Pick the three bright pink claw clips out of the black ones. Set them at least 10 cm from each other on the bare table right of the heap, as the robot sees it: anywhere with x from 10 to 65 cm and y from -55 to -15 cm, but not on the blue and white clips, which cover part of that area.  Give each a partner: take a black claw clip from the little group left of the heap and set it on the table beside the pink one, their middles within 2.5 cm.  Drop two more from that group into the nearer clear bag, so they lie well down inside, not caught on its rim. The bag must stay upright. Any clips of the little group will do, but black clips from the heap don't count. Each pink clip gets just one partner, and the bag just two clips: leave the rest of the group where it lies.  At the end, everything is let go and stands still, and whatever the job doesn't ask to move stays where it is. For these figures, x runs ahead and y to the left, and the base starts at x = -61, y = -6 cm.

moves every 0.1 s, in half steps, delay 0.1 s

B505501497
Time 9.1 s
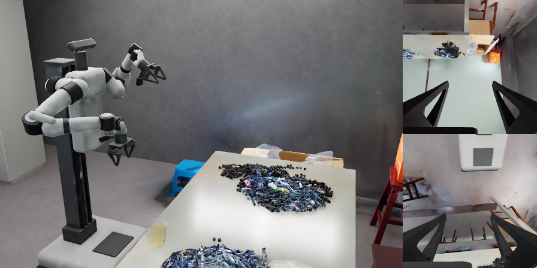C520 R409682661499600505540495592090e332624626 L445611764577559474532500595089e372629829

B510503493
R500500504 B514504489
B517505488
B518505487
B519506487
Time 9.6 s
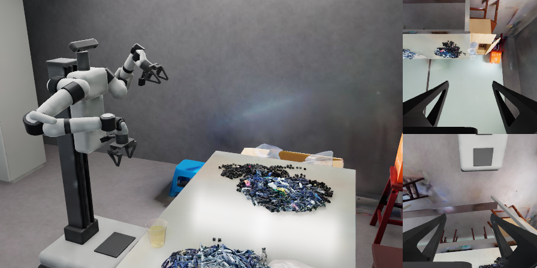C520 R412682659499600505542495591090e333624626 L450611762576559473534500594089e377629828

B519506487
B519506487
B519506487
B519506487
B519506488
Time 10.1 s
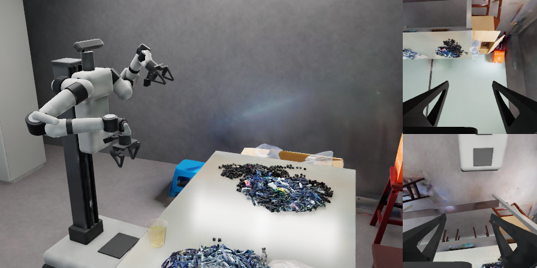C520 R415682656500600505545495589090e336624625 L457611757575559470537500593089e386629826

B518505488
B518505488
B518505487
B518506487
B519506487
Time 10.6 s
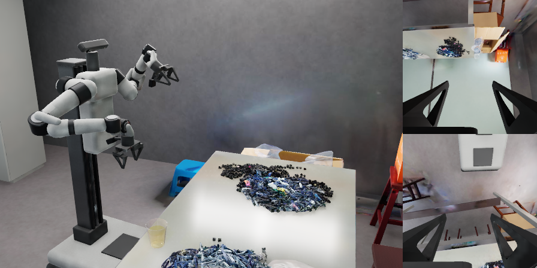C520 R419682653500600505548495588090e339624625 L464611753574559468540500592089e395629824

B519506487
B519506487
B519506487
B519506488
B518506488
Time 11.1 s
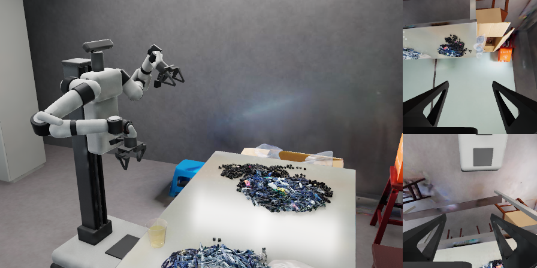C520 R423682650500600505550495586090e342624624 L471611748573559465543500590089e405629821

B518506487
B518506487
B518506487
B519505487
B519505487
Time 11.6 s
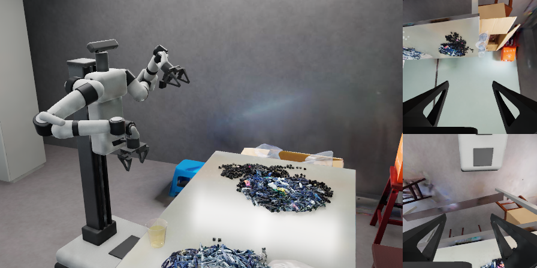C520 R426682647500600505553496585090e344624624 L478611743572559463546500589089e414629819

B519505487
B519506487
B518506488
B518506488
B518506488
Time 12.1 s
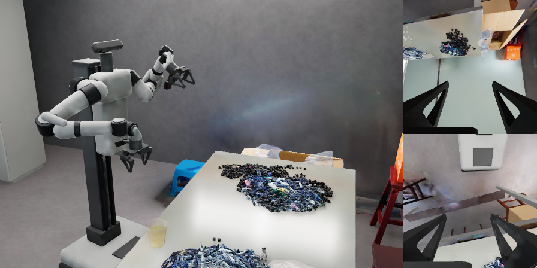C520 R430682643500600505556495583090e347624623 L484611738571559461549500587089e423629815

B518506487
B519506487
B519506487
B519506487
B518506487
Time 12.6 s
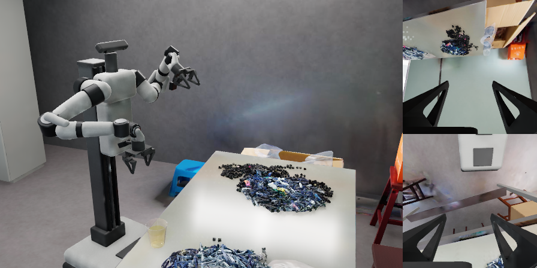C520 R433682640500600505559495581090e350624622 L491611732570559458551500586089e432629812

B518506487
B518506487
B518506487
B518506487
B519506487
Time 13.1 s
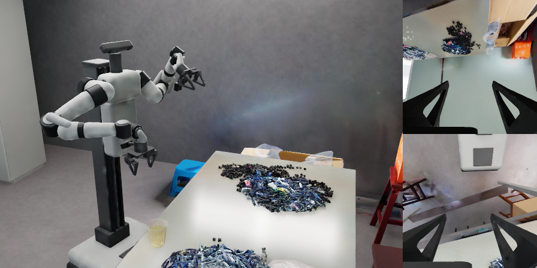C520 R436682636501600505561495579090e352624621 L497611727568559456554500584089e441629808

B519506488
B519506488
B518506487
B518505487
B518505487
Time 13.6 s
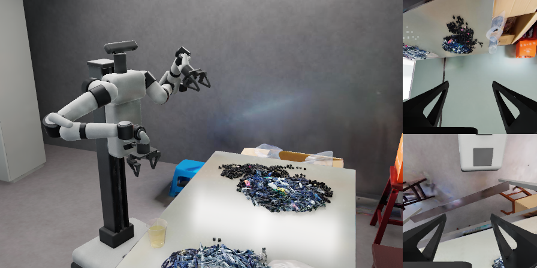C520 R440682632501600505564495577090e355624620 L503611721567559454557500582089e450629804

B518505487
B519505487
B519505487
B519505487
B519505488
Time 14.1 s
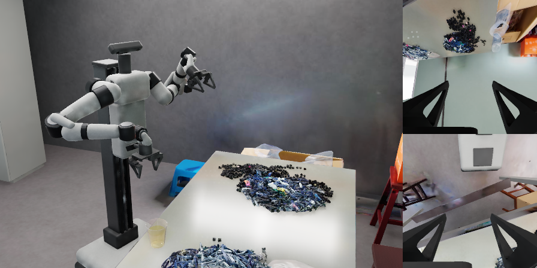C520 R443682629501600505566495575090e358624619 L509611715565559452560500580089e459629800

B519504488
B519504487
B519504487
B519504487
B519504487
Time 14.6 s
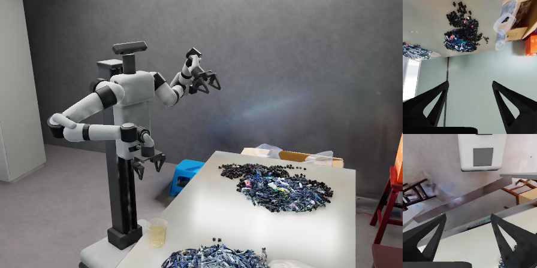C520 R446682625501600505569495572090e361624618 L515611709563559450562500578089e467629796

B519504487
B519504487
B519504487
B519504487
B519504488
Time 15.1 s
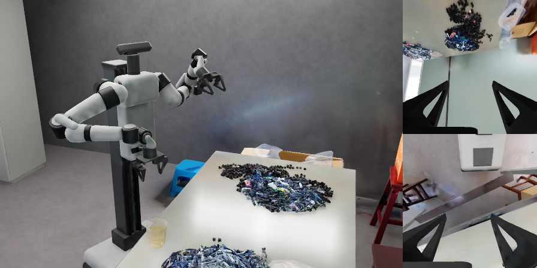C520 R448682621501600505571495570089e363624617 L520611703562559448565500576089e476629791

B519504487
B519504487
B519504487
B519504487
B519504488
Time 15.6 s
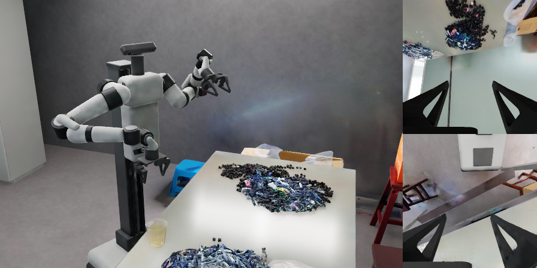C520 R451682616501600505573495568090e366624615 L525611696560559446567500574089e484629786

B519504488
B518505487
B518505487
B519504487
B519504487
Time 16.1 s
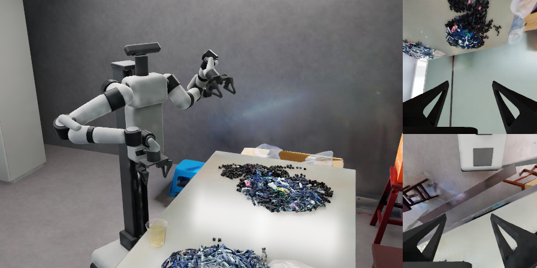C520 R453682612502600505576495565090e368624614 L530611690558559444570500572089e492629780

B519504487
B519504487
B519504487
B519504488
B519504488
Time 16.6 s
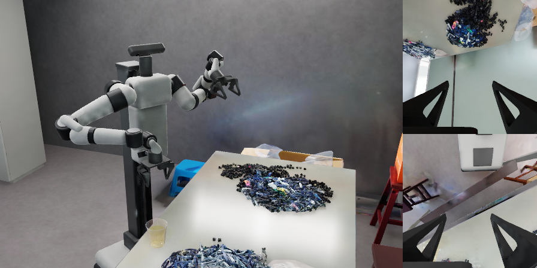C520 R455682608502600505578495563090e370624613 L535611683556559442572500569089e500629775

B519504488
B519504487
B519505487
B519505487
B519505487
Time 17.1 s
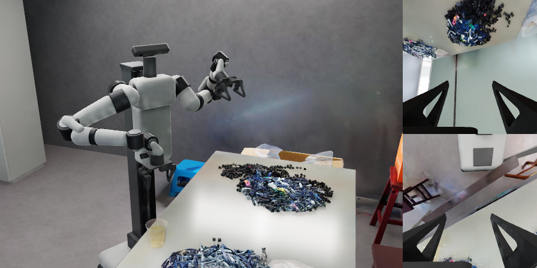C520 R458682604502600505580495560090e373624611 L540611676554559440574500567089e507629769

B519504487
B519504487
B519504487
B519504487
B514503491
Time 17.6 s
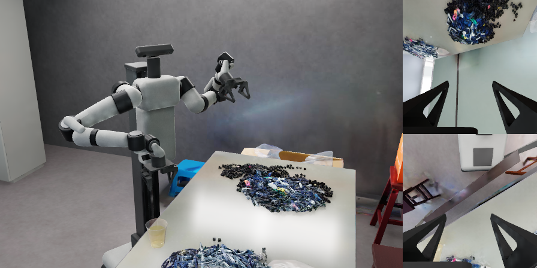C520 R460682599502600505582495557089e375624610 L544611668552559438576500564089e514629763

B510502495
B505501498
hold
hold
hold
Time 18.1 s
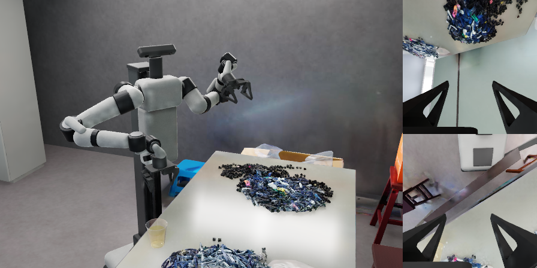C520 R461682598502600505582495557089e376624609 L546611666552559438577500564089e517629760

L503498500e501500498
L507496500499500502500e504500498
L516494499496498505500e508500496
L524490498494498508500e513500492
L535486496493498510500e517500490
L544484498492496511500e521500486
L550486497492496514500e524500485
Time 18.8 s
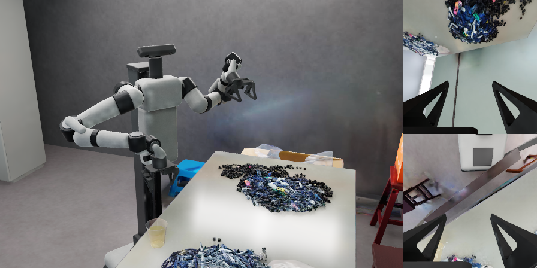C520 R461682598502600505582495557089e376624609 L552610665548560436576509565089e520630758

L555486497491496516500e526498482
L564490495491494516500e528496479
L568494493492494517500e531496478
L569498492493494520500e534492475
L573504490494494521500e535490474
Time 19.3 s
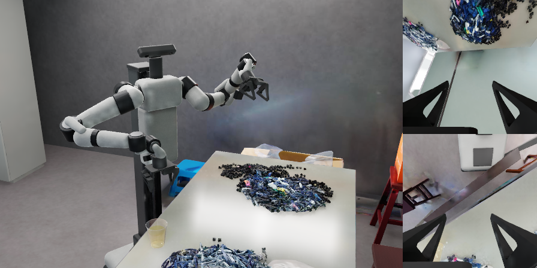C520 R461682598502600505582495557089e376624609 L567609664540563433570527566089e527629753

L574514488499494522500e536488472
L574520488500492523500e534486471
L574526488502492521500e534486471
L572534487503492522500e533484470
L568544486508492523500e533480470
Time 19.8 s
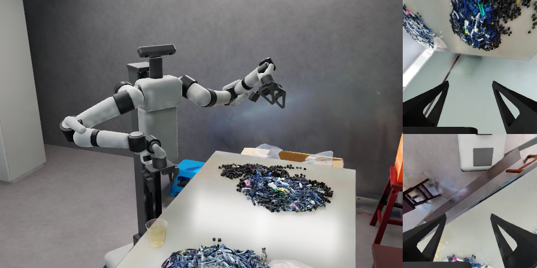C520 R461682598502600505582495557089e376624609 L585618660528571435558541570089e535626747

L561550486510492523500e530478470
L556556489512492521500e527476470
L550562493514492521500e526476472
L542566497517494520500e524474471
L534568501521494518500e522472474
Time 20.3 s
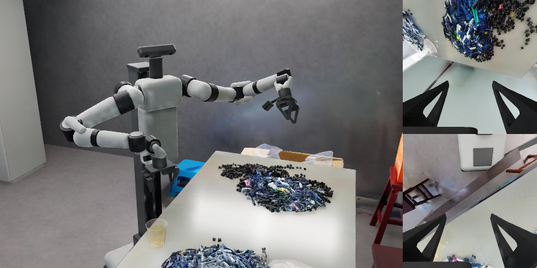C520 R461682598502600505582495557089e376624609 L598636657514583446544544579089e542621739

L528566509522492517500e519470474
L524568515524494515500e517470478
L520568523525494514500e514470478
L513564530526494512500e512470481
L509556534526494512500e510470483
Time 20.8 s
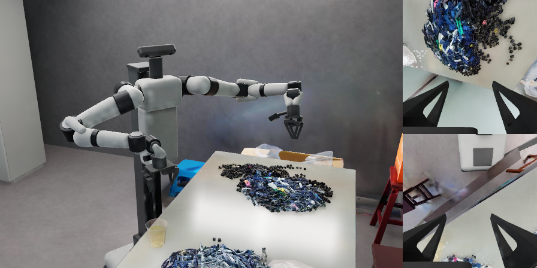C520 R461682598502600505582495557089e376624609 L602655660503594466533532589089e546615734

L509554542527494510500e508470483
L505550546527496508500e505472486
L502542547524496505500e503474490
L503536550524496505500e503476492
L503530550522496504500e502478491
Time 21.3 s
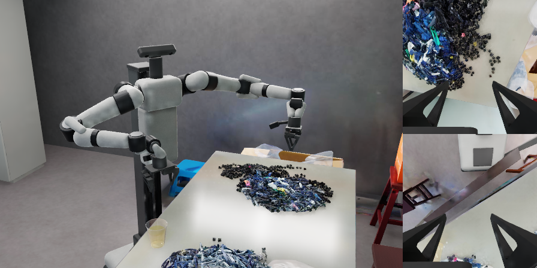C520 R461682598502600505582495557089e376624609 L601670671495599488527513595089e547609730

L502522541518498503500e502482491
L500518537515498504500e500484493
L502514534513498502500e501486496
L501508526510500500500e500490497
L502504517506500499500e500494500
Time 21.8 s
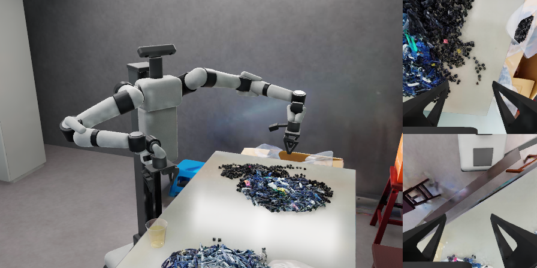C520 R461682598502600505582495557089e376624609 L601675679492600500526502597089e548606729

L500504510e500498500
L501500506
L502500504
hold
hold
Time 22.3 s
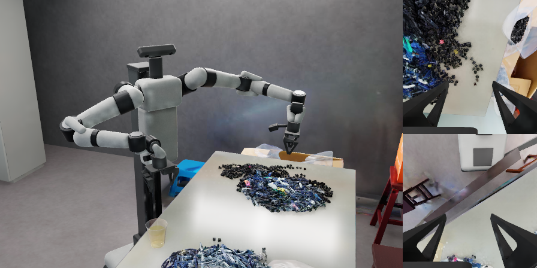C520 R461682598502600505582495557089e376624609 L601675681493600501525501597089e548605729

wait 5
L504500501501488498460
L507500500501474498460
L518498499501464498460
L524502498501460498467
L535506496500452497483
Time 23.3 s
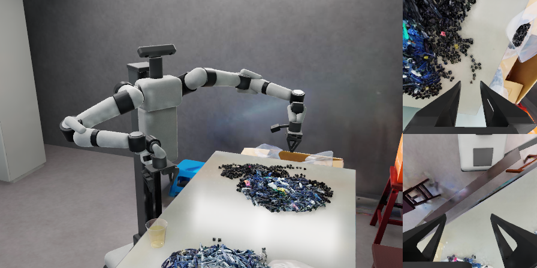C520 R461682598502600505582495557089e376624609 L605676680493600501504500600027e547603730

L544506498502446497495
L552510497502440497500
L555518497502436497500
L544532491500436497500
L539538492501438496500
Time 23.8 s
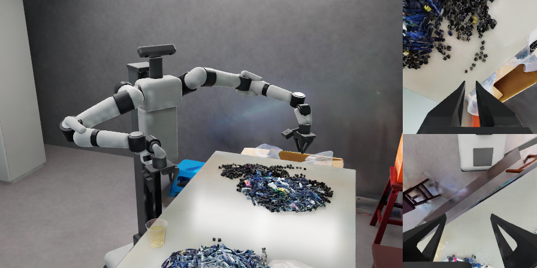C520 R461682598502600505582495557089e376624609 L618679681497600500453498588021e548606729

L526540495501442496500
L512546494501448498500
L505540494500452497500
L497538488497456498500
L494532491498468499500
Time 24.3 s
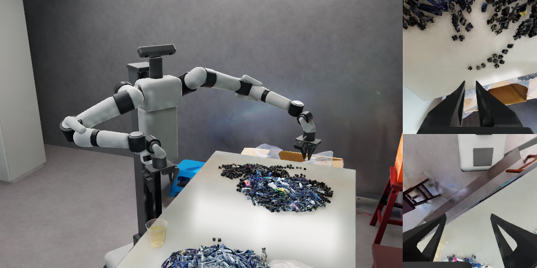C520 R461682598502600505582495557089e376624609 L623688681500600501418499557021e548610726

L495526494500480500500
L498518493500492500500
L498514496
L498508496
L500504500
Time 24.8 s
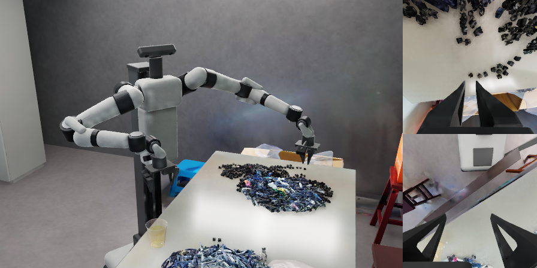C520 R461682598502600505582495557089e376624609 L622692680500600501414499550021e548612725

hold
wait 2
L500508500
L502514501
L500512503
L499512502
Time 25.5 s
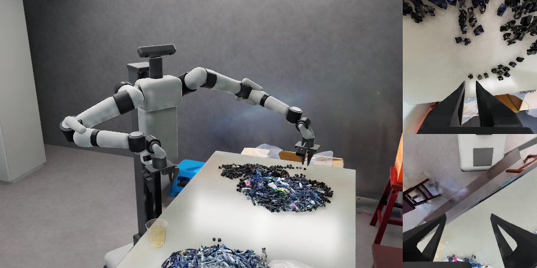C520 R461682598502600505582495557089e376624609 L622694681499600502413499550021e548613725

L501510498
L501512498
L501512498
L502512497
L502508497
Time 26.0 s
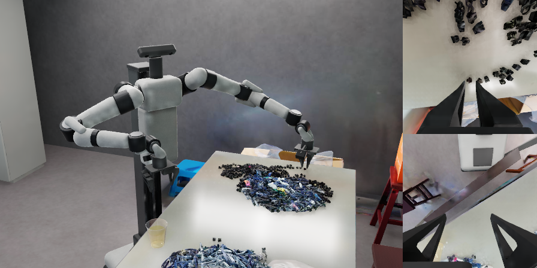C520 R461682598502600505582495557089e376624609 L622697681500600502413499549021e548615724

L501506498
L502506497
L504506498
L502504497
L501504498
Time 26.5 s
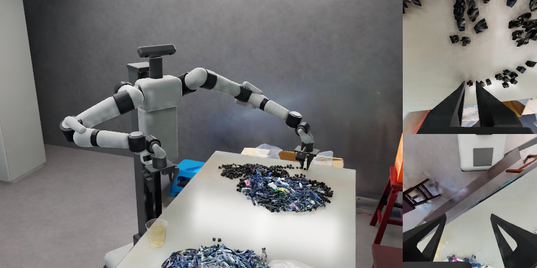C520 R461682598502600505582495557089e376624609 L622699681500600502413499549021e548616723

L501506498
L500500500
L500500500
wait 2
L500498497
L499496494497500500500
L498498493
L499500492
L499500492497500500495
L499498494498500499495
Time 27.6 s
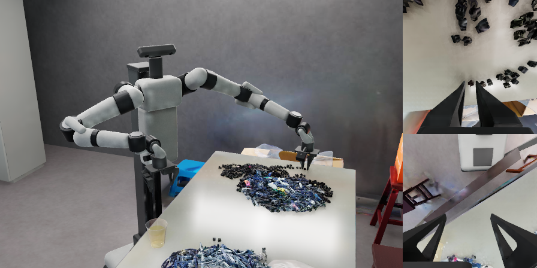C520 R461682598502600505582495557089e376624609 L622699681500600501413499549020e548617723

L499498494498500499491
L498500496499500502493
L500500497499500502494
L501498498500500500495
L501498498500500500495
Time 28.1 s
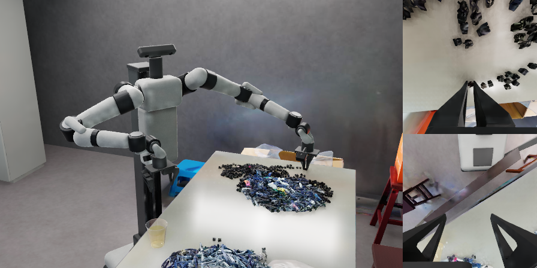C520 R461682598502600505582495557089e376624609 L622699680500600500413500550011e548617723

L498498499500500500495
L500500500500500500506
hold
hold
hold
